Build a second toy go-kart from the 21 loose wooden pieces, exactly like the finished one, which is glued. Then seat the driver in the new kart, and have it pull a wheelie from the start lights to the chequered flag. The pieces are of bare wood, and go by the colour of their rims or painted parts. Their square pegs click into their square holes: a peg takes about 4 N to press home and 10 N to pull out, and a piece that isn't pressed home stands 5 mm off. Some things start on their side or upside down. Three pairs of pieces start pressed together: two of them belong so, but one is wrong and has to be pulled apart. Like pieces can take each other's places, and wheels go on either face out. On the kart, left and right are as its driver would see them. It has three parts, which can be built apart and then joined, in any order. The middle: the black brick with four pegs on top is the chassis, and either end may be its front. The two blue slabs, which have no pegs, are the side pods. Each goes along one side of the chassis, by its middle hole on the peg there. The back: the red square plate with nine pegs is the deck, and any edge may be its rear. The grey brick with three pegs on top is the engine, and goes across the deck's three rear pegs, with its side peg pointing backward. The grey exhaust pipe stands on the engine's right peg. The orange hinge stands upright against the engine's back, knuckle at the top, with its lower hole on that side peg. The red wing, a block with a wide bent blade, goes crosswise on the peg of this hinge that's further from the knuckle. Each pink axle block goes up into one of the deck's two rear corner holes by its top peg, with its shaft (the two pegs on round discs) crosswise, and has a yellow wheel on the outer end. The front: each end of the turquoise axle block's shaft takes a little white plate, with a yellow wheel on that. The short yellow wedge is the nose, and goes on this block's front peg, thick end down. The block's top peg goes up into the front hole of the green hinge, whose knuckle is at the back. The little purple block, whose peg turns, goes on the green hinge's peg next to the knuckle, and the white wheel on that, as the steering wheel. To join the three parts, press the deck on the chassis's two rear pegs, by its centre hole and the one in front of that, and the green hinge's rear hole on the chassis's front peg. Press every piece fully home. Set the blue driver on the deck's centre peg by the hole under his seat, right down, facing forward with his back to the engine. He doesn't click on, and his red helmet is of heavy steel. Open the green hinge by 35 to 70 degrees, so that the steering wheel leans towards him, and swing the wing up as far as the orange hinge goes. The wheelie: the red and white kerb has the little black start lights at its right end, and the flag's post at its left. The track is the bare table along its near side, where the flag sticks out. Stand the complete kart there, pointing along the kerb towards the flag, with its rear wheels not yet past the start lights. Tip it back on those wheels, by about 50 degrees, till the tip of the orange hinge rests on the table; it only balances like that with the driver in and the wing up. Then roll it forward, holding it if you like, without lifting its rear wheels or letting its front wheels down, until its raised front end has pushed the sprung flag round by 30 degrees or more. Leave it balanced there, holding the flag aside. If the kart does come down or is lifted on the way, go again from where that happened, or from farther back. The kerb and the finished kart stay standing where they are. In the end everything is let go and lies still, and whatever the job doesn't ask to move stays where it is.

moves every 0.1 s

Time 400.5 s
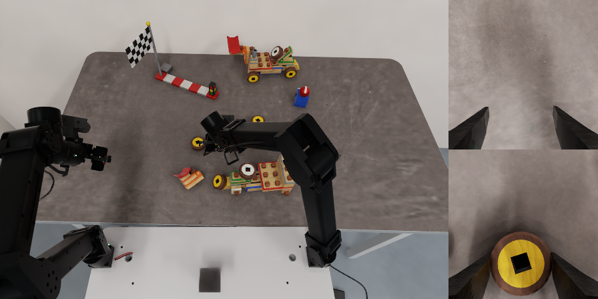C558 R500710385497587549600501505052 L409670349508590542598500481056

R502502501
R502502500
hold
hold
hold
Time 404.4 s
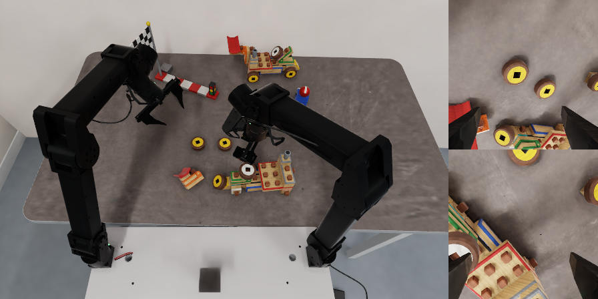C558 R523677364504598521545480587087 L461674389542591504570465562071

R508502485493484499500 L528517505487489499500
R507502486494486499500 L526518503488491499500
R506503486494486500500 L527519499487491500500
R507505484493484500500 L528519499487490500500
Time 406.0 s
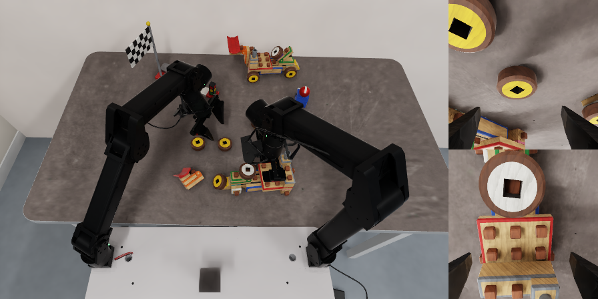C558 R534685351504600503491497600087 L494696389546587481544496590071

R498506495498498503500 L503512495497499502500
R498505495498498503500 L503512495497499502500
R498505495498498503500 L503512496497499502500
R498505495498498502500 L503512496497499502500
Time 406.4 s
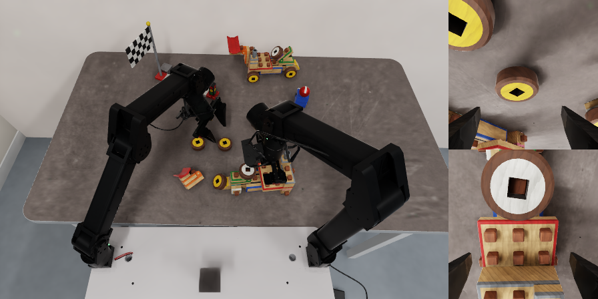C558 R534688350504600503489498599087 L496698388546587480544497590071

R497502496498499502500 L501510496497499502500
R497500497498499502500 L499507497
R497499496498499502500 L498506497
R497498496498499503500 L498506497
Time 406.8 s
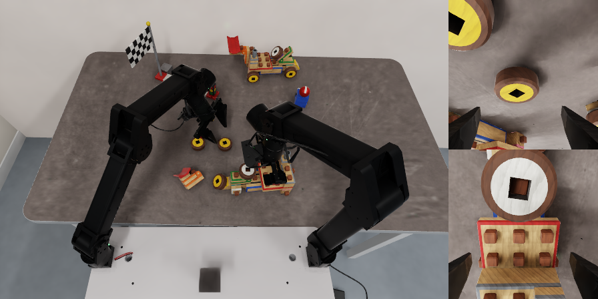C558 R534689350504600502488498599087 L497699388546587480543498590071

R497498496498500503500 L498507497
R497498496498500503500 L498507497
R498499497 L498505498
R499499498 L498503498
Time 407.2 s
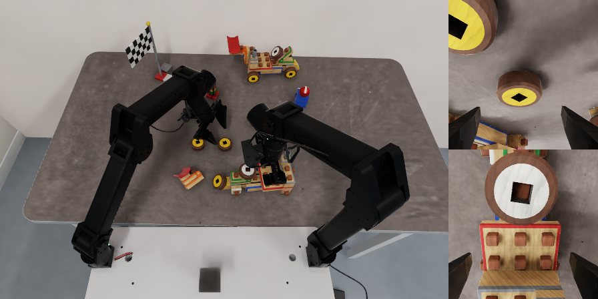C558 R533689350501600501488499599087 L497700387545587479543500590071

hold
hold
hold
hold
R500506501 L502505499501499500500
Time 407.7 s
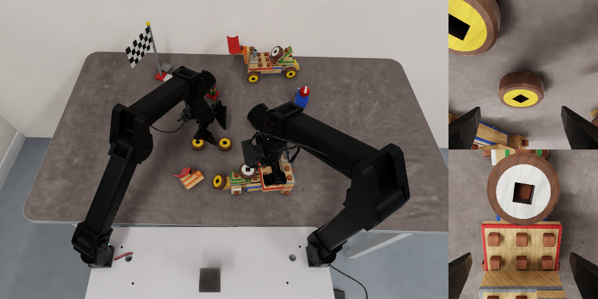C558 R533689349501600501488499599087 L496701387544587478543501590071

R500512501 L505510497501498500500
R500520500 L510514497
R499524501 L513515497502498499500
R499520502 L510513499
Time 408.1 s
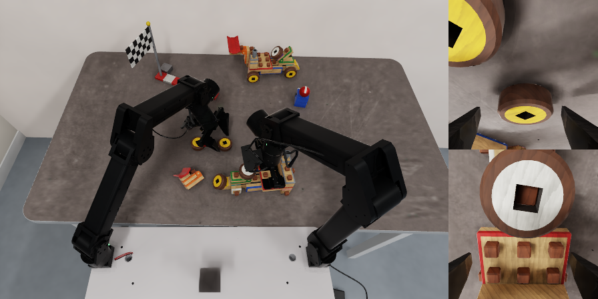C558 R534695349501600500488500599087 L499707384545587479541501591071

R499515502 L508509501
R499509501 L505505502
R500506500 L502505501
R500504500500500500460 L500504500500500500460
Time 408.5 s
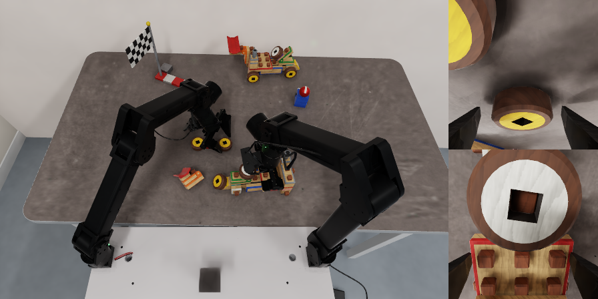C558 R533698350501600501488499599082 L501709384545587480540500591064

R500503500499500500460 L500502501500500500460
R500502499499500500460 L501501501500500500460
R500502499499499500460 L501501500500500500460
R500502499499500500460 L500501500500500500460
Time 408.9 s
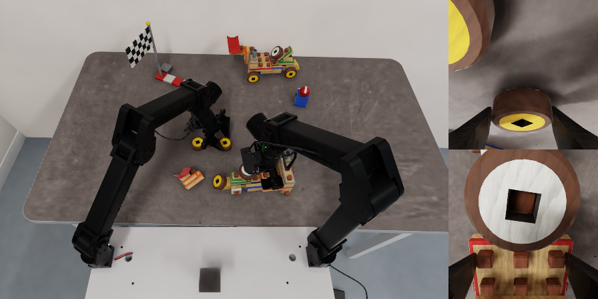C558 R533698350501600501488500599077 L501709384545587480540500592051

R500502499 L500501500500500500460
R500500499 L500496500
R500497499 L500491500
R500493499 L500484500
R500491500 L500480499
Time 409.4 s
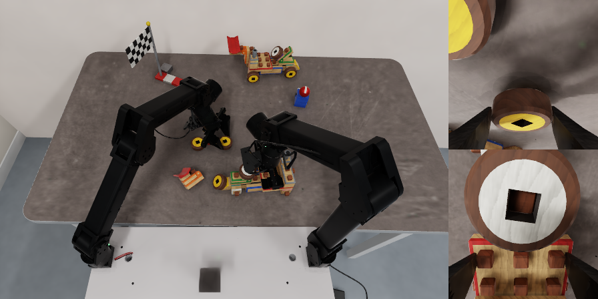C558 R534698349501600499488501599077 L501706384545587480540500592051

R500490500 L500482499
R499486502 L500482499
R499482503 L500482499
R499483503 L500486500
